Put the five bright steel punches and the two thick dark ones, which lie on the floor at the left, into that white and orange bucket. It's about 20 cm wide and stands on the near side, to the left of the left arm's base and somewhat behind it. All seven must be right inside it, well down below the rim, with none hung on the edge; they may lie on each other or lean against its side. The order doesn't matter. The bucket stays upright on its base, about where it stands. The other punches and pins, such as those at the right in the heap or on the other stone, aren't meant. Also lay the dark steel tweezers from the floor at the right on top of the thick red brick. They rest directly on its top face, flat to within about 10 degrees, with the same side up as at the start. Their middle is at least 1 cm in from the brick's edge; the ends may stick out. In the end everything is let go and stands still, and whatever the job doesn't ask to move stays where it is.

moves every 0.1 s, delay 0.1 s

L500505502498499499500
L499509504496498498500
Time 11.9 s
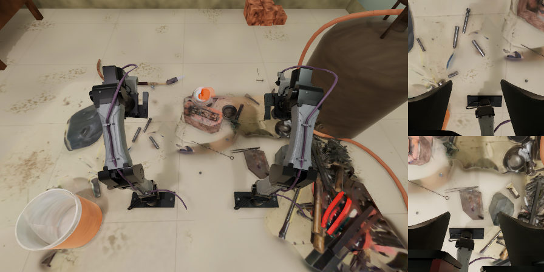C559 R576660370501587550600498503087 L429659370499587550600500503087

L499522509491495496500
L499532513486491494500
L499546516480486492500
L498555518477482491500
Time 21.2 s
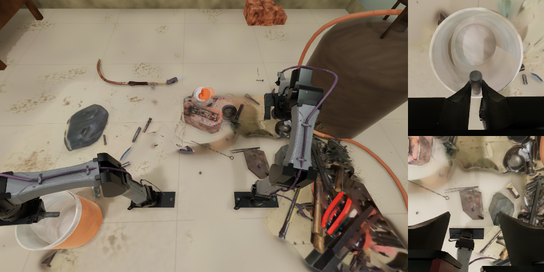C559 R576660370501587550600498503087 L364668271460592497486497599017

L507514503497503502490
L508529503498502500490
L508537502497502500490
L508542502497502499490
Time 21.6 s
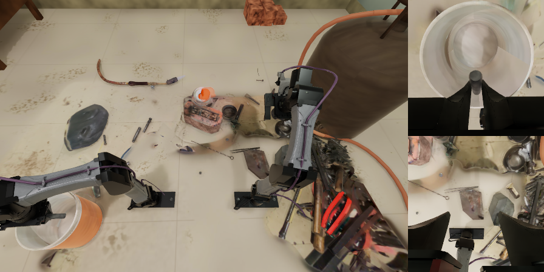C559 R576660370501587550600498503087 L364679271461592498486496599017

L508544502497502500490
L507543501496502501490
L507542501496502501490
L505537501496502502490
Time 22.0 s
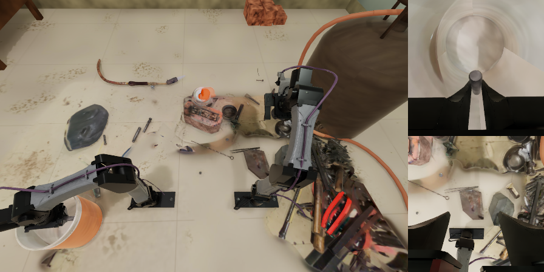C559 R576660370501587550600498503087 L365699272465594499486495599017

L504534501496502503490
L503528500496502503490
L502523500496502503490
L500515499496502503490
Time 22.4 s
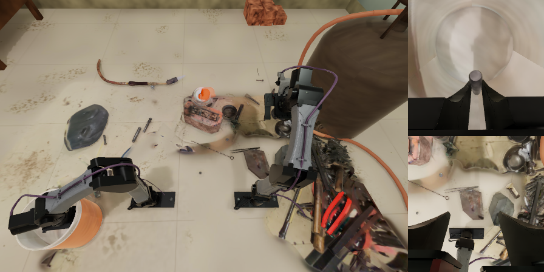C559 R576660370501587550600498503087 L367715273465594499486495599017

L499511499496502503490
L498505499496502502490
L499502499496502502490
L498498498497502502490
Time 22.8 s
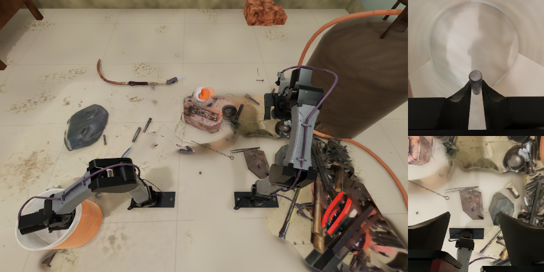C559 R576660370501587550600498503087 L367721273464593499486496599017

L498496498497502502490
L497494498497502502490
L497494498496502502490
L497494498496502501490
L497494498496502501490
L497494498496502502490
L497494498497502502490
L498494498497502502490
L498494498497502502490
L497494498496502502490
L497494498496502501490
L497494498496502501490
L497494498496502502490
L497494497497502502490
L498494497497502502490
L497494498497502502490
L497494498496502501490
L498494498496502501490
L497494498496502502490
L497494498496502502490
L497494498497502502490
L498494498497502502490
L497494498497502502514
L497494498496502501514
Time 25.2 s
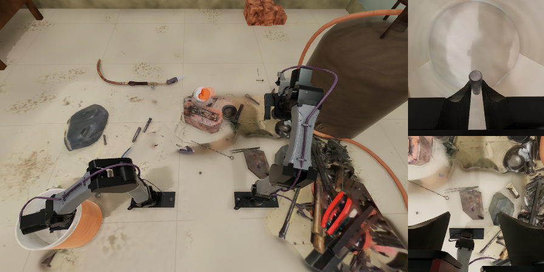C559 R576660370501587550600498503087 L367722273464593499486496599018

L497494498496502501512
L497494498496502502500
L497494498497502502500
L497494498497502502500
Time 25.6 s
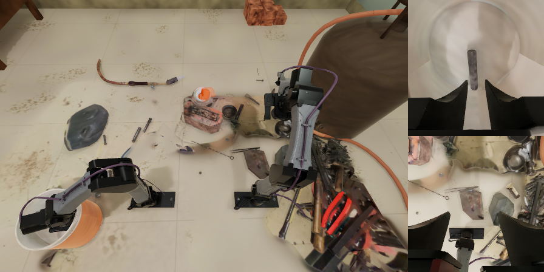C559 R576660370501587550600498503087 L367722273464593499486496599030

L498488498497502501500
L497482498496502501500
L496467498496502502500
L490450495495502504500
L485429493495502507500
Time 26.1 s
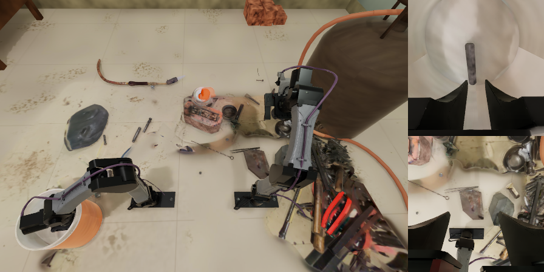C559 R576660370501587550600498503087 L370720274469595501486494599030

L485416493494502509500
L485407494493502511500
L486404496493503511500
L485411504493506511500
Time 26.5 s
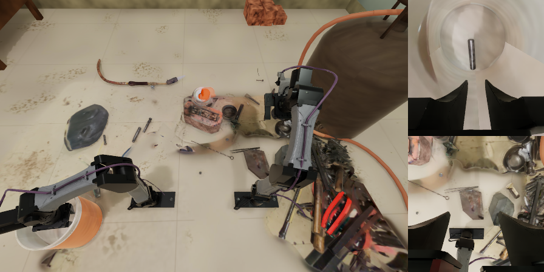C559 R576660370501587550600498503087 L368698273468595501486495599030

L482423511493509510500
L479445528494516507500
L476459540494521505500
L476473555493528504500
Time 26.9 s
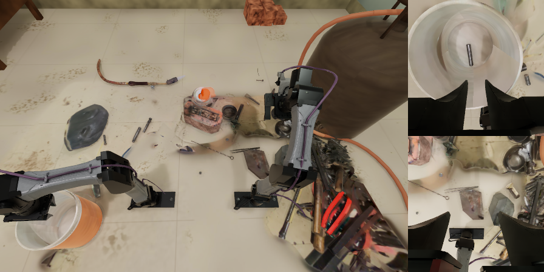C559 R576660370501587550600498503087 L362676279461592501495497600030

L476482564492531504500
L481492570492533501500
L485498571492533500500
L491505570492532499500
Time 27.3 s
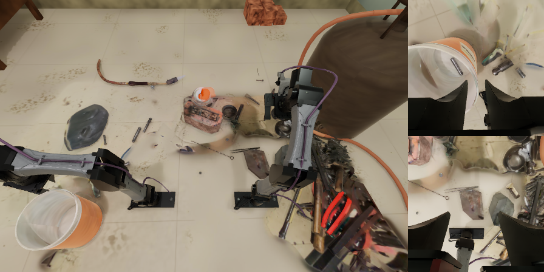C559 R576660370501587550600498503087 L355674302464593511528499596030

L496509570492531498500
L503513569491530497500
L506516568491530497500
L513518567490530497506
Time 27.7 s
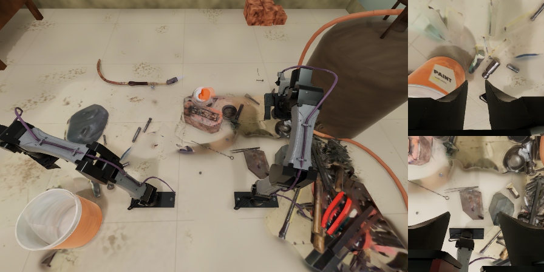C559 R576660370501587550600498503087 L354682327477596516559501581030

L516517566491530498506
L523517565491530499505
L526517563491530499500
L532517561491530500500
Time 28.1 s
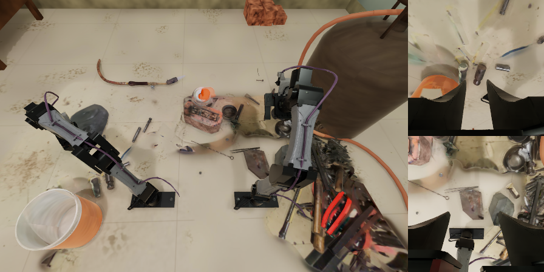C559 R576660370501587550600498503087 L362692350491599513581500558036

L535519559491530500500
L540519556491530500500
L543519553492530501500
L546519549492529501505
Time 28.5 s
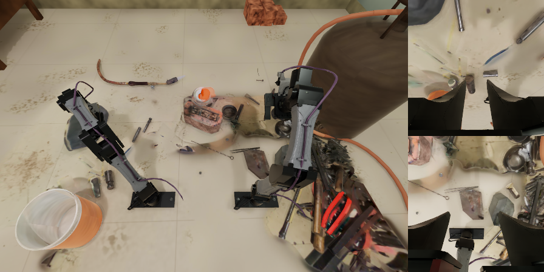C559 R576660370501587550600498503087 L376703370499600504595499530037

L550519546492530501505
L547520541493528502505
L545520536493526503500
L535516527495521503500
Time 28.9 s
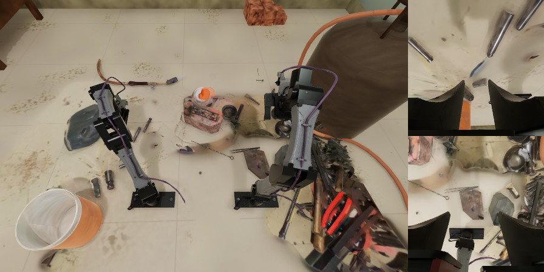C559 R576660370501587550600498503087 L394713384503600494600497502042

L526513522497517504500
L514507515500512504500
L506503511501508504500
L501500506501506503500
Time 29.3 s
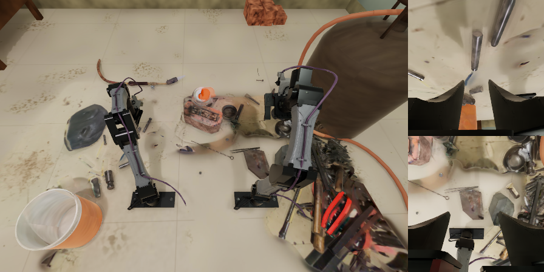C559 R576660370501587550600498503087 L404719390502599488599496487043

L500499503500505503500
L500499503499505503500
L501499502499505503500
L501499503499505503500
